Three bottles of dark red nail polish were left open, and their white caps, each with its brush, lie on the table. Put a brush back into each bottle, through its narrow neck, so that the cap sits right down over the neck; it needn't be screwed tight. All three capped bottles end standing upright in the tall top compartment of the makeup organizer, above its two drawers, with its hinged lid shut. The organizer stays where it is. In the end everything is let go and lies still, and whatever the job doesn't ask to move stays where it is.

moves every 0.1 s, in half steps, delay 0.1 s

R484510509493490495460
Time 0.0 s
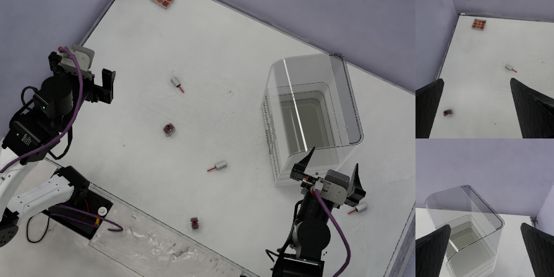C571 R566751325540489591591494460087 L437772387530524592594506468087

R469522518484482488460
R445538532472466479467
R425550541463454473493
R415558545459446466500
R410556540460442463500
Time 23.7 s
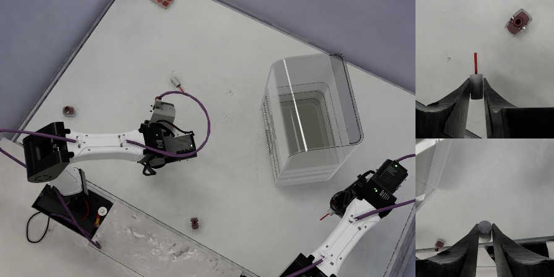C571 R579827314503595532566522428015 L457847366482581556593532484016

R376414549572454465490 L431466544438552533490
R379420558572454468490 L428466546438554529490
R380428572570454473490 L422468549439554526490
R380432581568454474490 L417474552436554525490
R381442594568456477490 L411482554436556525490
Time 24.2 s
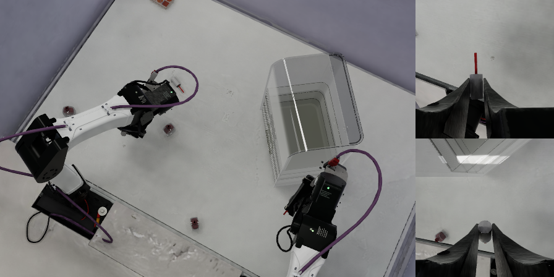C571 R551816320500576565590528466015 L440844377473592527580537454016

R382448603569458479490 L406482554435556524490
R380466613568462482490 L402480554436556521490
R380474620569466483490 L399478556437556518490
R380486625569468488490 L392478558436556516490
R382494628567470492490 L387478556435554515490
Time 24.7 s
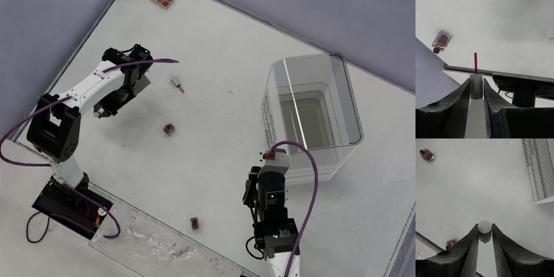C571 R521823335481558579597522507015 L419843389462592495559520422016

R385498622568470493490 L393478550438550513490
R382492616571470496490 L399478545444548511490
R380486604574468496490 L421476534457540509490
R379480598575468498490 L437476527465534507490
R388468583574470501490 L462476518477524504490
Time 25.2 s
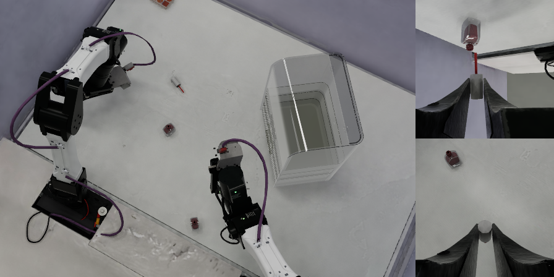C571 R502839348467546583594512531015 L404844395455586478543499410016

R398460571572474505490 L476478511486518504490
R423444554564480507490 L487480505492512502490
R440436544556484509490 L490480506497508502490
R463426533547492510490 L491482505
R476428523538494510490 L491482505
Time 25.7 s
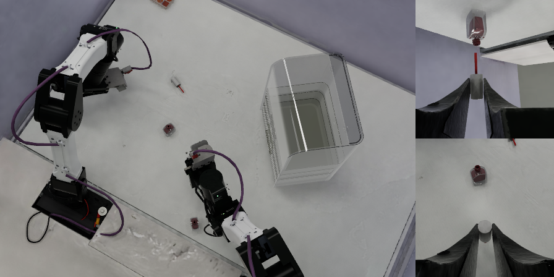C571 R489844355457529585590503544015 L402843396453585476537495407016

R483436514530496508490 L493484504
R488446511525498507490 L495486503
R489454509520498507490 L497492502
R491458508517498506490 L498496501
R492462507516498504490
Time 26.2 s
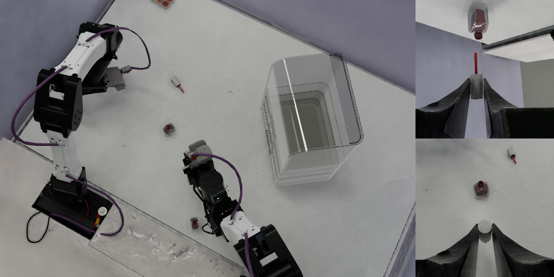C571 R487839356455521587589501546015 L402841397452584476536494407016

R494468506512500505490
R496476505509500504490
R499484503506500503490
R501490502
R503496501
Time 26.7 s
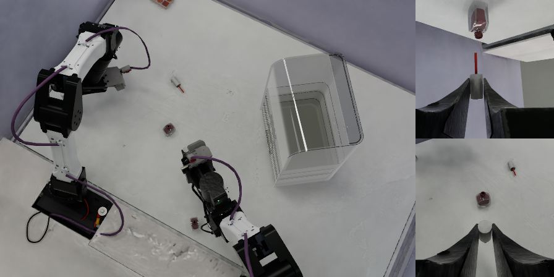C571 R486836357454516587589500547015 L401841397452584476536494407016

hold
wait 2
R487500526 L495510496501500502490
R473500550 L490520490503500505490
R457500573 L489528488
R451504586500500500490 L489532485
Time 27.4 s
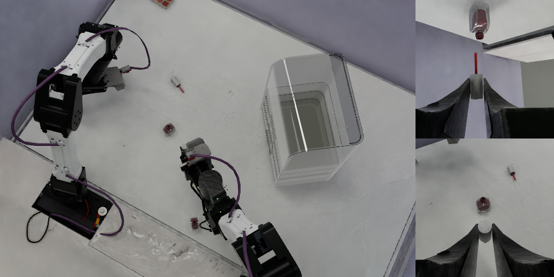C571 R483834362454514588589500546015 L401843396451584476536495407016

R454514577 L492522491
R460518567 L495514496
R467518556 L497508495
R479516535 L496506493
R482518529 L495506491
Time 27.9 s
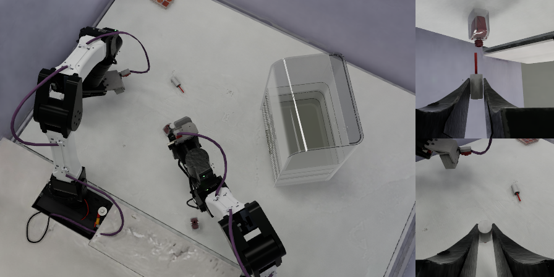C571 R476834375454512588589500546015 L400845396450584477536496407016

R483520526495500496490 L495506491
R480520530 L496504493
R481522527 L498502497
R483520523
R484522521
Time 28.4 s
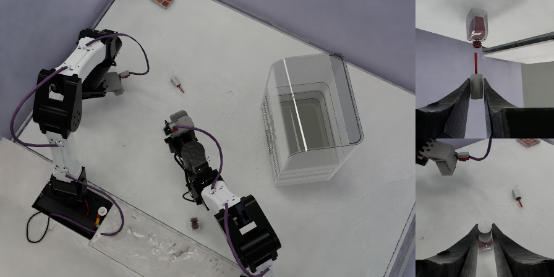C571 R474835378454512588589500546015 L400845395450584477536496407016

R484522521
R486526520
R487524514
R490520510
R491516508
